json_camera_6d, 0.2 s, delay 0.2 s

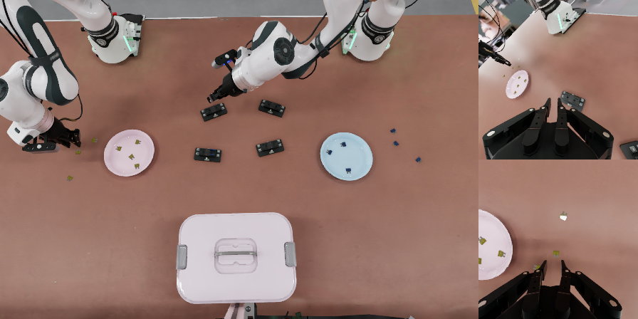R -606 -57 1087, 4 34 94, -100 8 1, 35. L -91 -212 1028, -59 17 79, 63 -53 58, 18. Camera 1034, -2 -35 -94
{"right": {"position": [-0.606, -0.057, 1.087], "rotation": [0.073, 0.936, -0.344, -0.996, 0.083, 0.014], "gripper": 0.035}, "left": {"position": [-0.091, -0.212, 1.028], "rotation": [-0.514, -0.833, -0.204, 0.625, -0.527, 0.576], "gripper": 0.018}}

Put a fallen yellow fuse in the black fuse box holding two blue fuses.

{"right": {"position": [-0.609, -0.053, 1.088], "rotation": [0.090, 0.934, -0.347, -0.996, 0.093, -0.009], "gripper": 0.035}, "left": {"position": [-0.091, -0.210, 1.030], "rotation": [-0.514, -0.834, -0.203, 0.626, -0.526, 0.575], "gripper": 0.018}}
